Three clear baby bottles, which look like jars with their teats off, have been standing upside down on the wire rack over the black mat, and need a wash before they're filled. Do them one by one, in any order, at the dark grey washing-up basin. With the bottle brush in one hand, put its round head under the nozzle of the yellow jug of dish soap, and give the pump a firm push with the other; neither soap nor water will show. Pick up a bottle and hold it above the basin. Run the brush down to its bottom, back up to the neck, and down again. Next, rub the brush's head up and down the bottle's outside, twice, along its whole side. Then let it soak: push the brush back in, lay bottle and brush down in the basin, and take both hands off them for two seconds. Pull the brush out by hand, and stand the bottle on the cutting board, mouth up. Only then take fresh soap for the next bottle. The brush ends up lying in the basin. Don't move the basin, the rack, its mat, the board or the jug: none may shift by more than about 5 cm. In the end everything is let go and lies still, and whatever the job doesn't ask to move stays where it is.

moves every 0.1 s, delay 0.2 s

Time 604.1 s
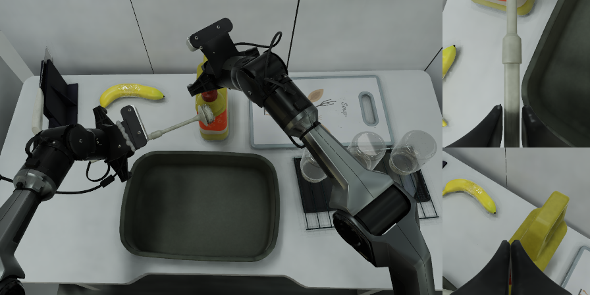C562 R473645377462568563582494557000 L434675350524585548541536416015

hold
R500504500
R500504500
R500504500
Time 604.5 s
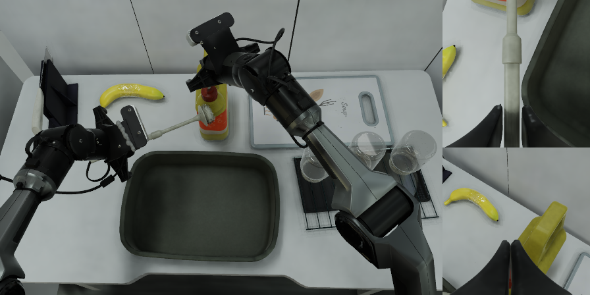C562 R473643377460566564582495557000 L434675350524585548541536416015

R500504500
R500504500
R500504500
R500503500
R500503500
R500503500
R500503500
R500503500
R500503500
R500502500
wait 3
R505501497500500500540 L500500496
R509501494499500500540 L500500491
R520500488499501502540 L499502480499502500490
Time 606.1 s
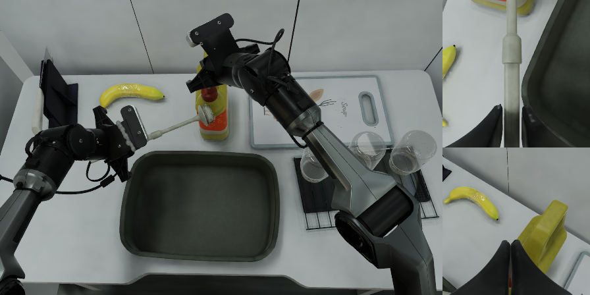C562 R473644376461567563582495557010 L434675350524585547541536416015

R529493484501503504540 L497501471498503501490
R535490482503504506540 L493504466496507502490
R537489481504504508540 L490507464494511502490
R537490481504505509525 L488510462492513502490
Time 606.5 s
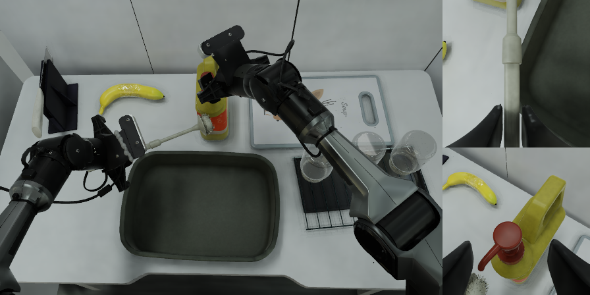C562 R480648371462569561583497556074 L433676343524586545538534414015

R537491481505505509510 L488511461492514501490
R536492481506506509500 L488511461491513499490
R536492481507506509500 L489511461491513498490
R536492481507507509500 L490510461492511496490
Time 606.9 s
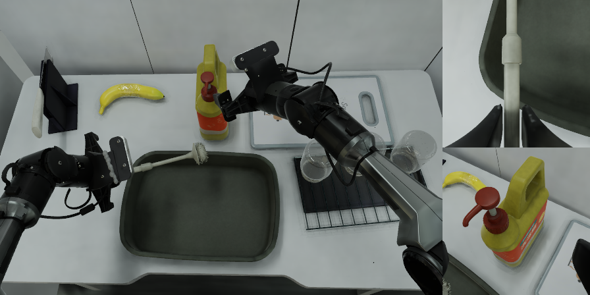C562 R493647364460564565586502551098 L428680333528589535526528408015

R537492481508507509500 L490510462493510495490
R537492481509508509500 L493508469494508495490
R537493481509508509500 L497505476495506495490
R537493481510509509500 L500502485497504496490
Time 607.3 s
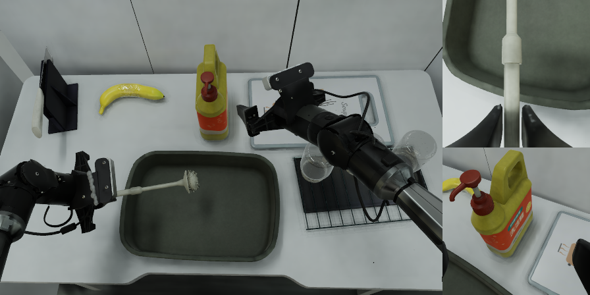C562 R505647356460557572589506545098 L424684323534591525518520404015

R538494481510509508500 L503500490498502497490
R538495481511510508500 L504499493
R538496481511510508500 L504499494
R537500482511511507500 L503499495
